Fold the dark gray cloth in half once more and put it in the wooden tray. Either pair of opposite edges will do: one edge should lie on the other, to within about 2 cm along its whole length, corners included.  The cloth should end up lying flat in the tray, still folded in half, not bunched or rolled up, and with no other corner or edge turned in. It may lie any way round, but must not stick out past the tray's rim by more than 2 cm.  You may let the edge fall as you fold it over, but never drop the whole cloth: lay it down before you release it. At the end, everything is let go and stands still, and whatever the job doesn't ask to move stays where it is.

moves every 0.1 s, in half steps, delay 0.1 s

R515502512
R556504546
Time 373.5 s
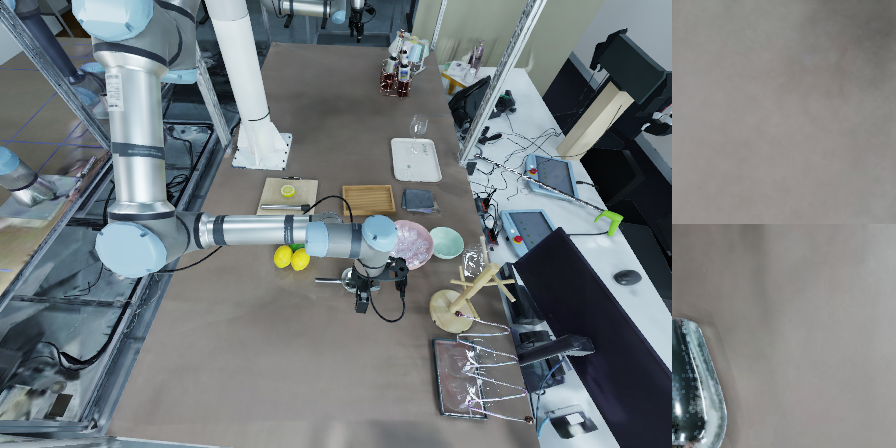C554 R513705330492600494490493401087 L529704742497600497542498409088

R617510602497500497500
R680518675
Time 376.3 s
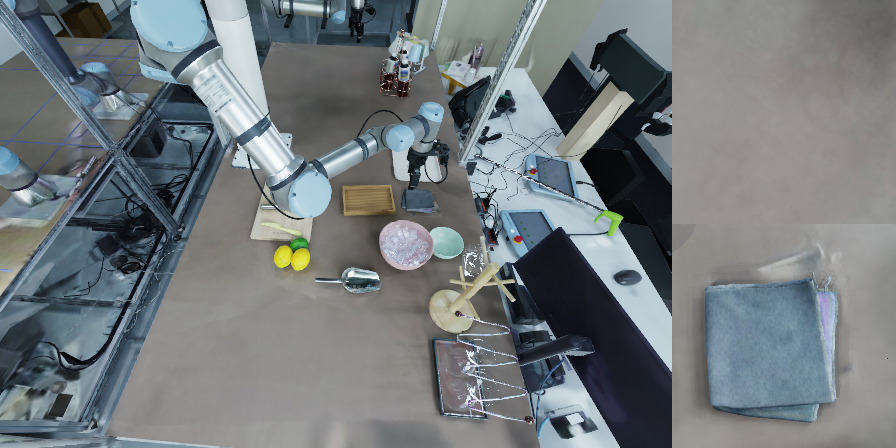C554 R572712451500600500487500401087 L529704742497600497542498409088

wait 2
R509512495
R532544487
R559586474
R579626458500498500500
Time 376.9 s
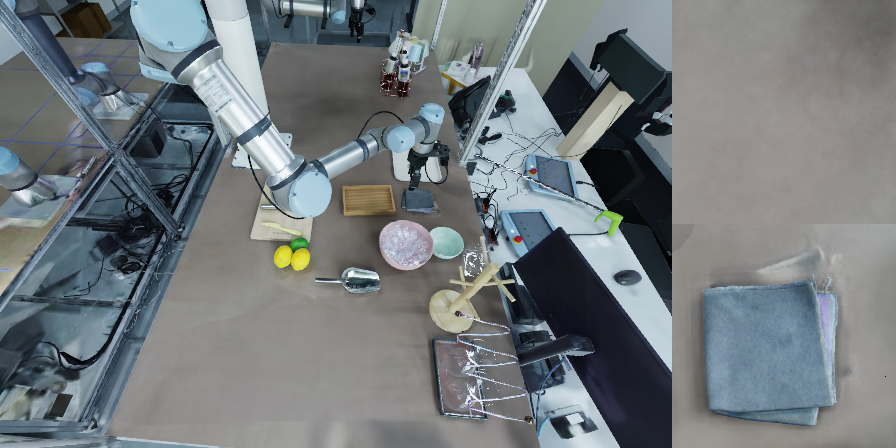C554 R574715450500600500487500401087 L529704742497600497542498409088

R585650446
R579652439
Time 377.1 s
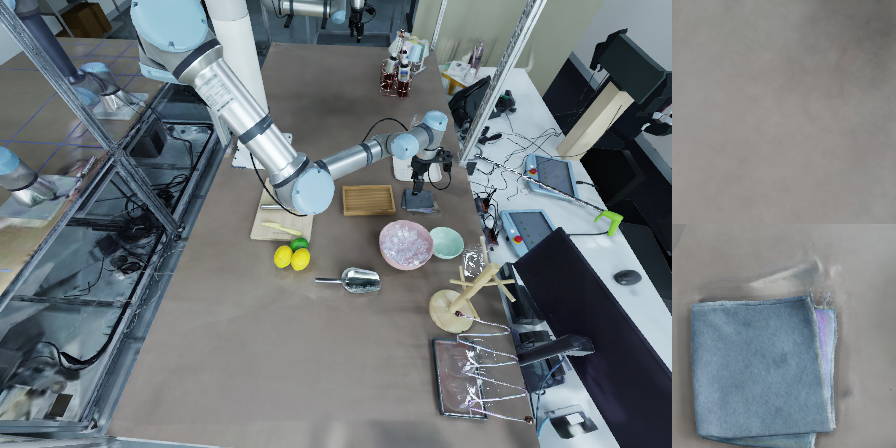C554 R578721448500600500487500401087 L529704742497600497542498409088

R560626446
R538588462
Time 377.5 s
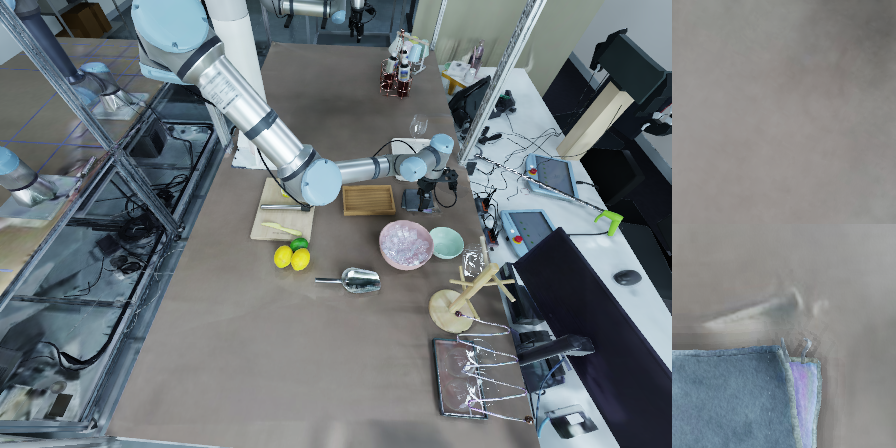C554 R586737441500600500488500401087 L529704742497600497542498409088

R504512494
R501506497
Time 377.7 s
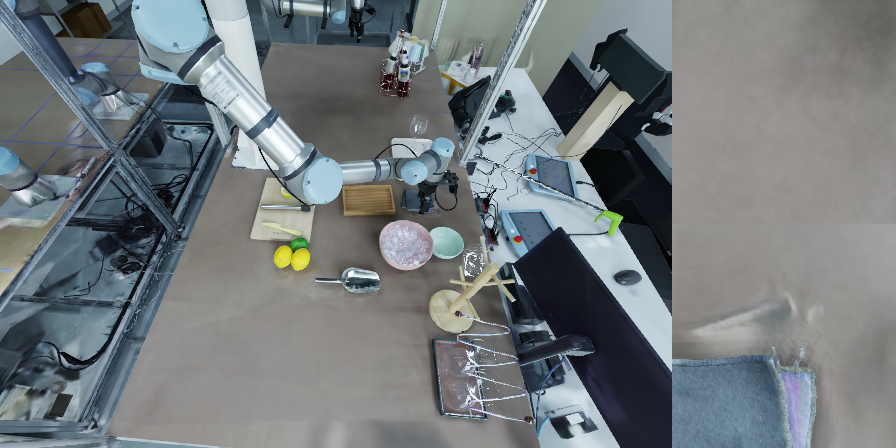C554 R587739440500600500488500401087 L529704742497600497542498409088

hold
hold
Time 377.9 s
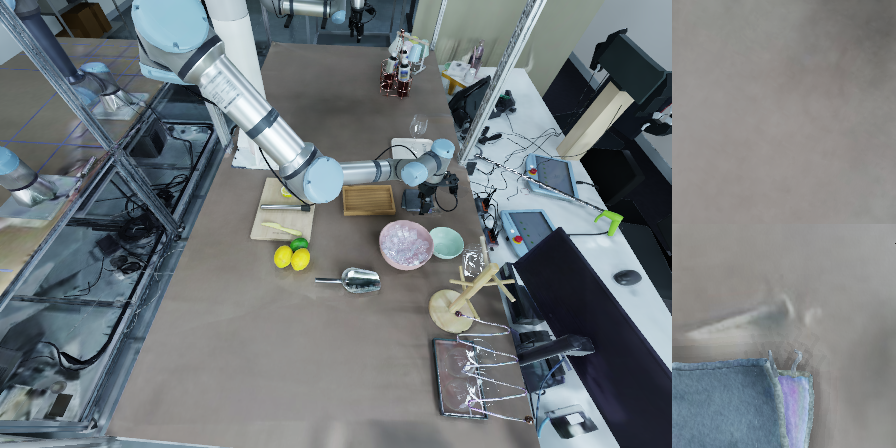C554 R587739440500600500488500401087 L529704742497600497542498409088

R499496503
R497496503
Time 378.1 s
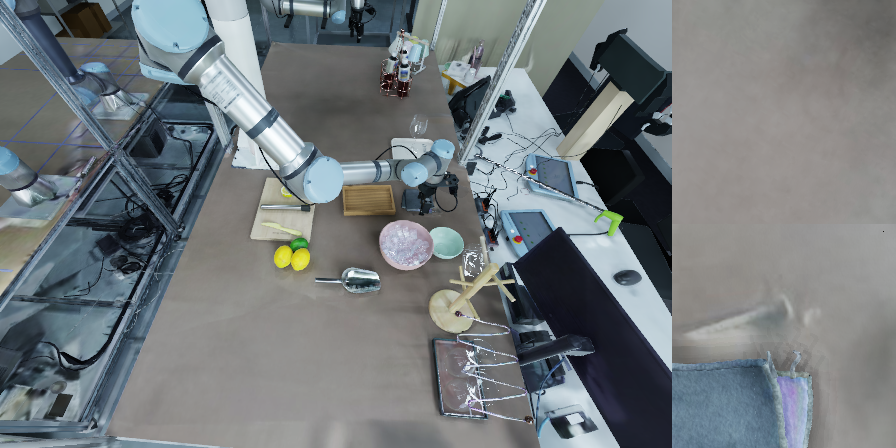C554 R587739440500600500488500401087 L529704742497600497542498409088

R497496503
R499496503
hold
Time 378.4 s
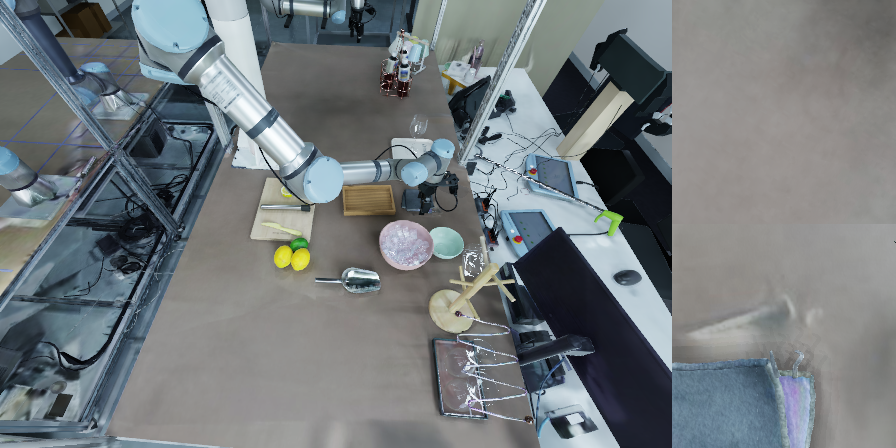C554 R587739441500600500488500401087 L529704742497600497542498409088

hold
hold
R497500499500498500460
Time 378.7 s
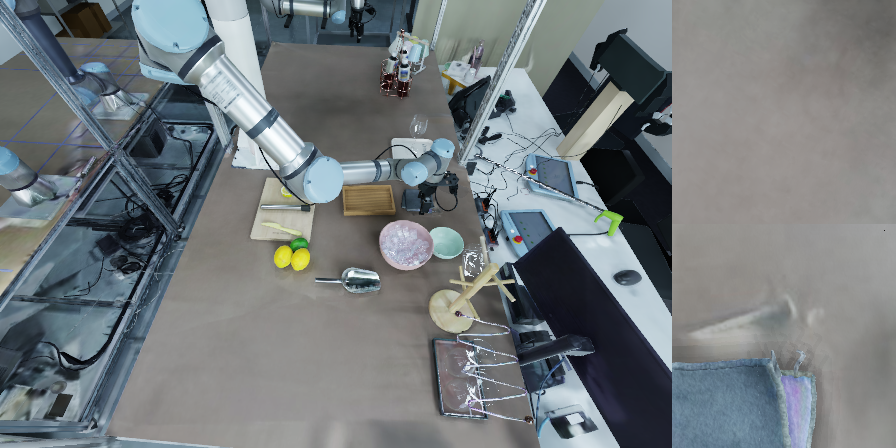C554 R587739441500600500488500401087 L529704742497600497542498409088

R497502499500498500460
R497504499500498500460
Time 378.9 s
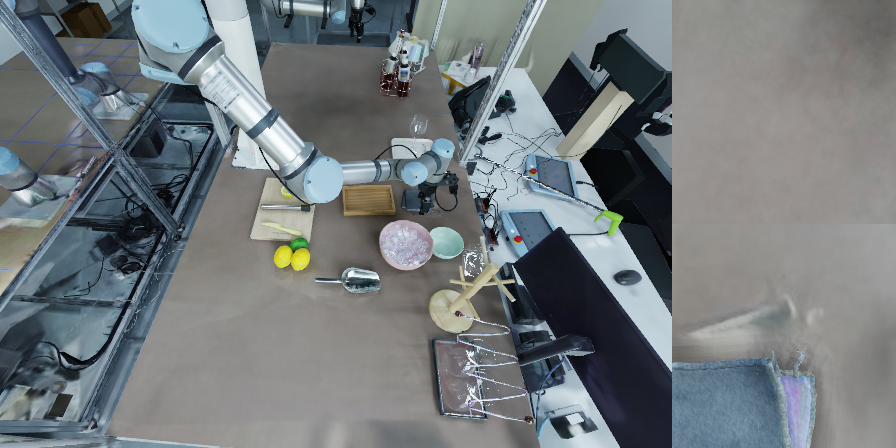C554 R587739441500600500488500401087 L529704742497600497542498409088

R497506499
R497508499501498502466
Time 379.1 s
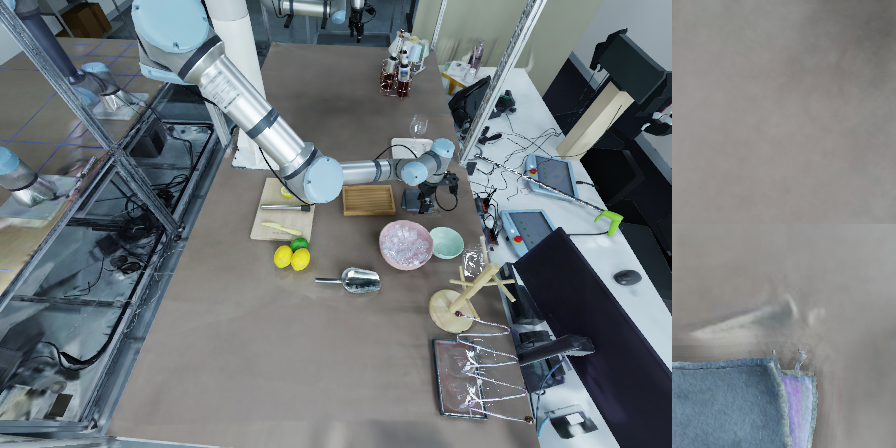C554 R587739441500600500488500401058 L529704742497600497542498409088

R497510497501500502481
R497508497501500502492
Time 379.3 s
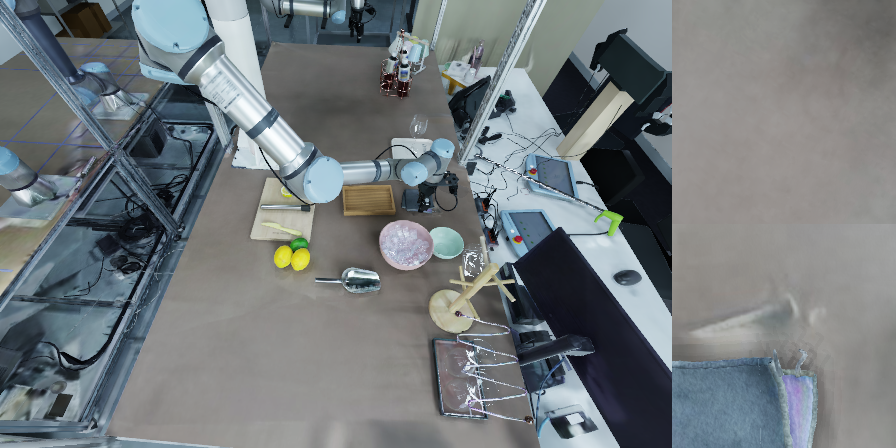C554 R587740440500600500489500401047 L529704742497600497542498409088

R498508501500500500492
R499506503
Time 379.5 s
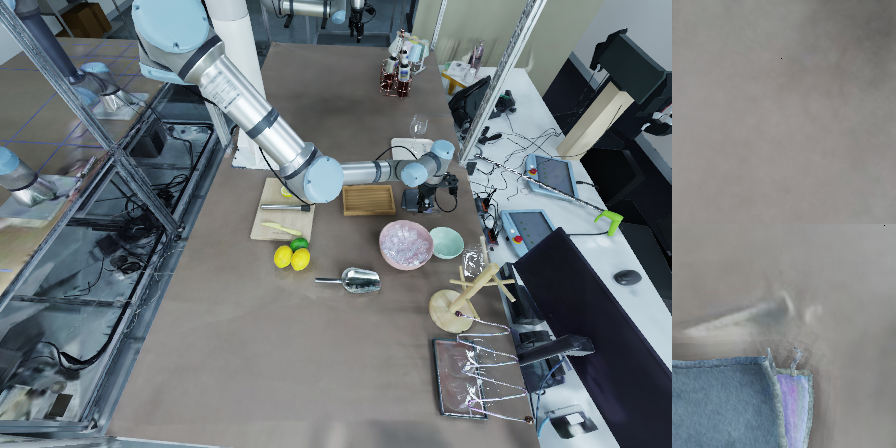C554 R586740440499600500488500401039 L529704742497600497542498409088

R499508503
R499508503
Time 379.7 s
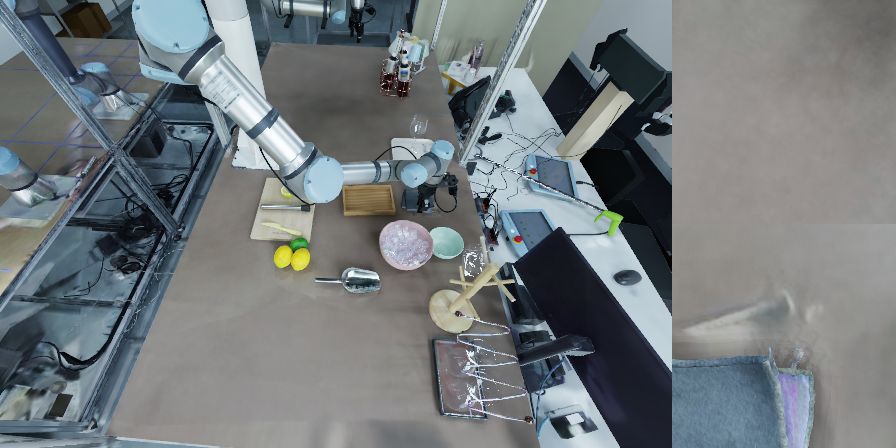C554 R586741440500600500489500401039 L529704742497600497542498409088

R500508500
R500508500
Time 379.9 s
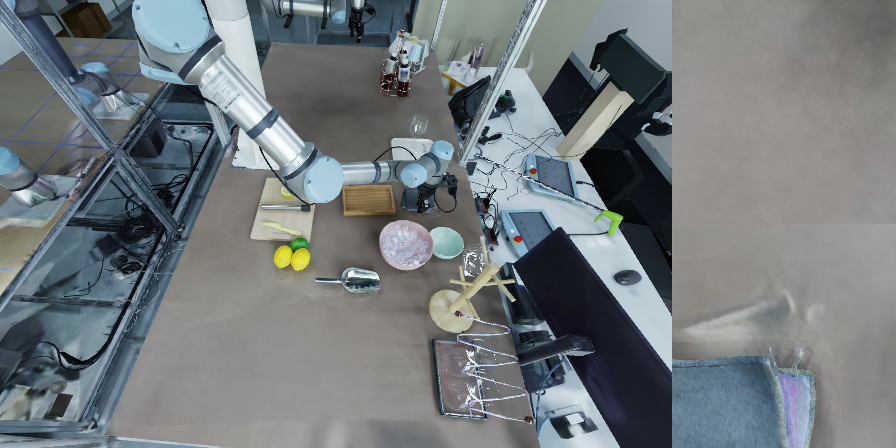C554 R586741440500600500489500401039 L529704742497600497542498409088

R501506502
R501506502
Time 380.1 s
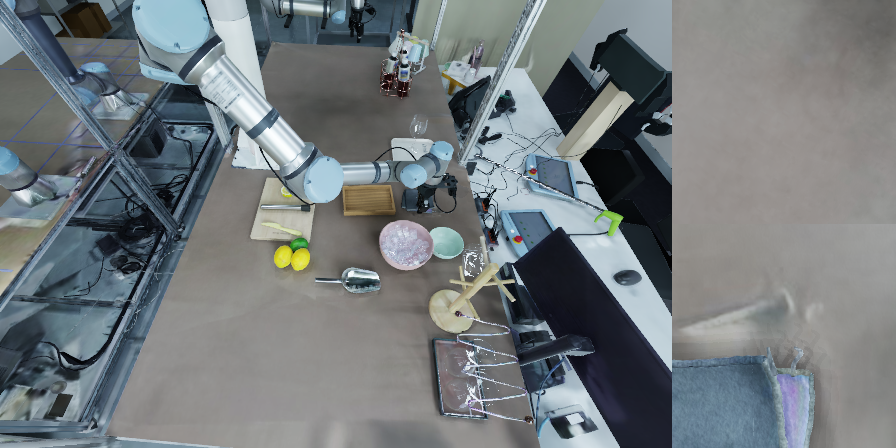C554 R586742440500600500489500401039 L529704742497600497542498409088

R501506502
R501506502
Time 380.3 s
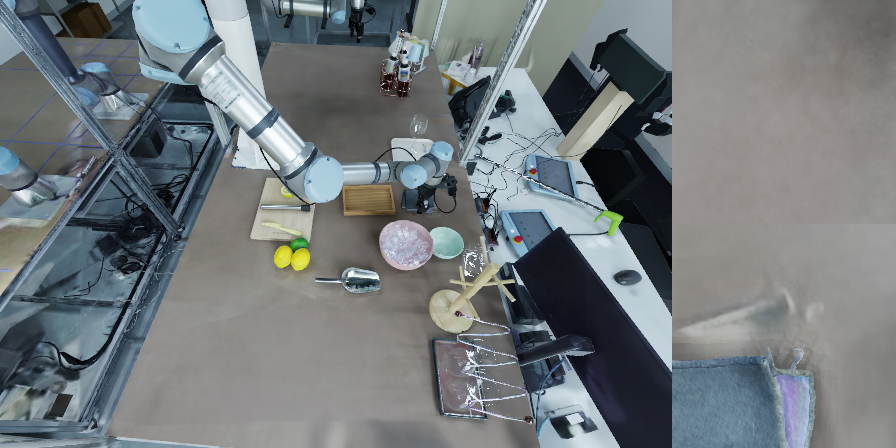C554 R586742440500600500489500401039 L529704742497600497542498409088

R501508502
R501508502
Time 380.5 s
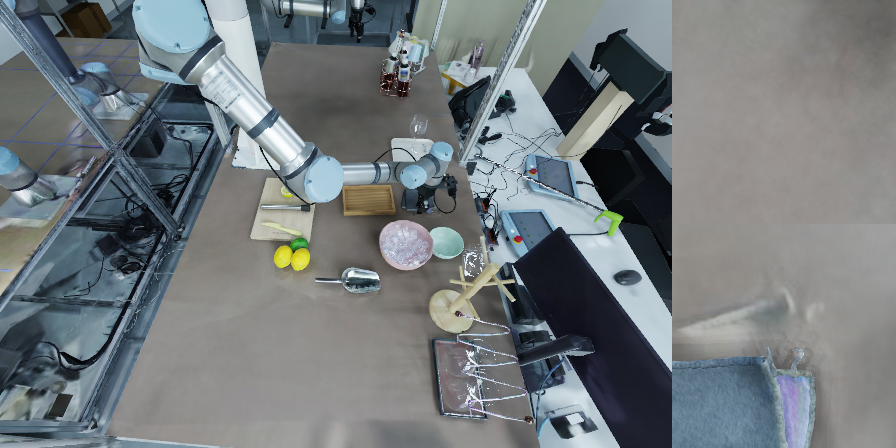C554 R586742440500600500489500401039 L529704742497600497542498409088

R501508502
R501508502
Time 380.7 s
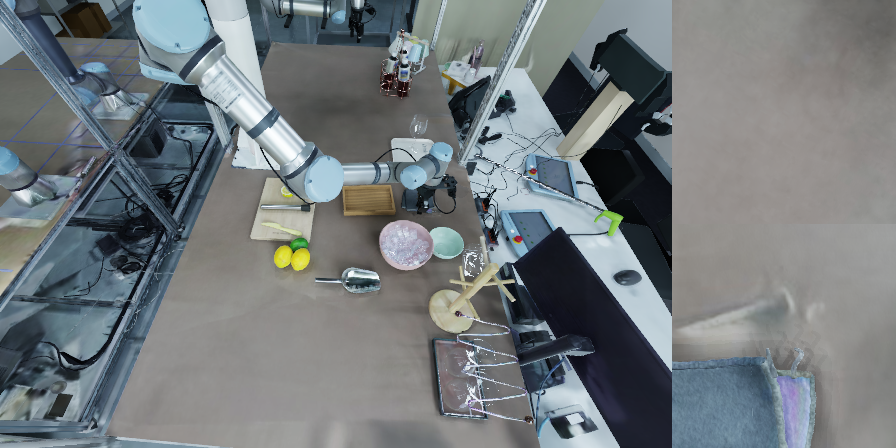C554 R586743440500600500489500401039 L529704742497600497542498409088

R501508502
R501508502
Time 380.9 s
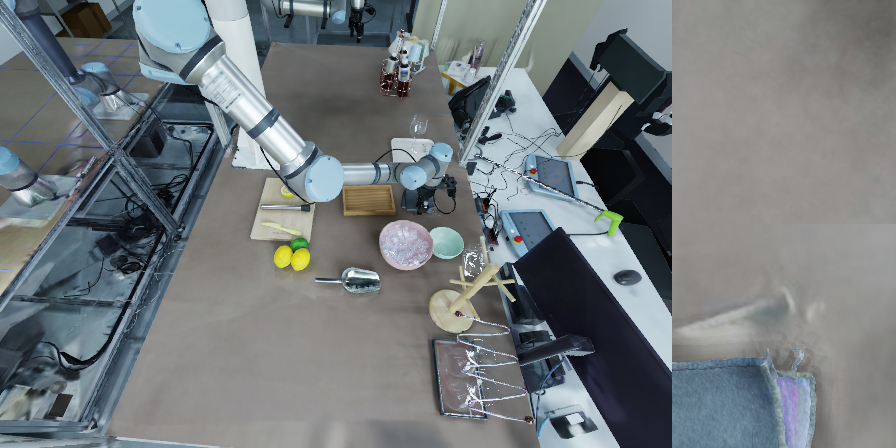C554 R586743440500600500489500401039 L529704742497600497542498409088

R499508503
R499508503
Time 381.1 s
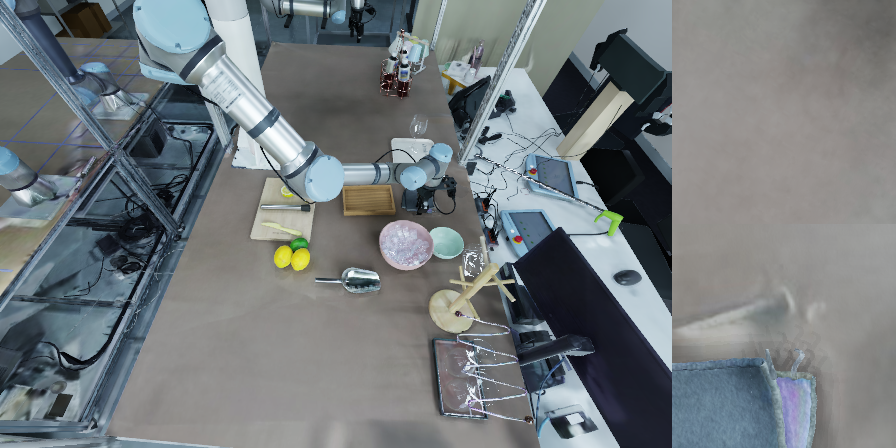C554 R586744440500600500489500401039 L529704742497600497542498409087

R499508503
R501506502
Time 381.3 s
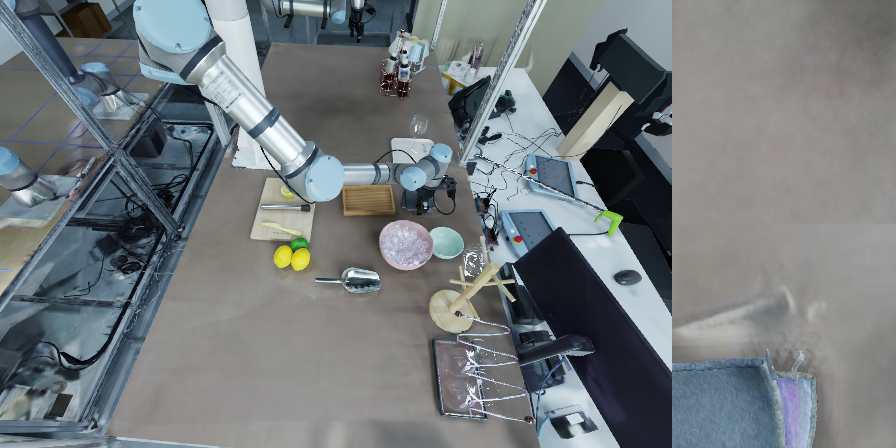C554 R586744440500600500489500401039 L529704742497600497542498409087

R501506502
R501506502
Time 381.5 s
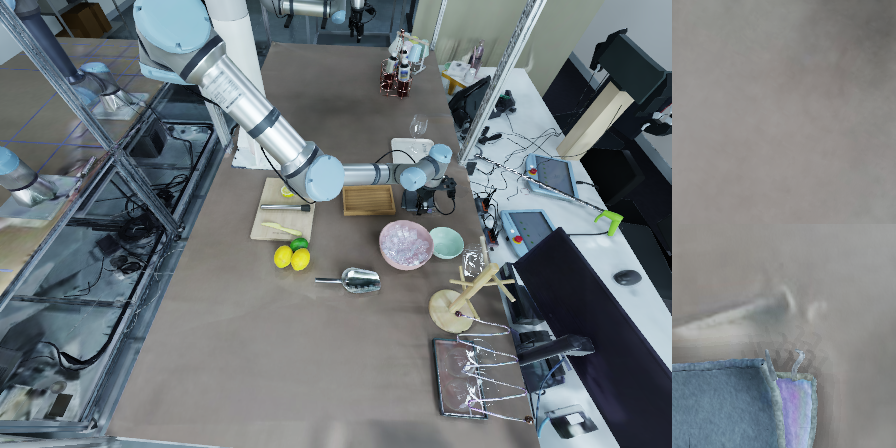C554 R586745440500600500489500401039 L529704742497600497542498409087

R500508500
R498508501
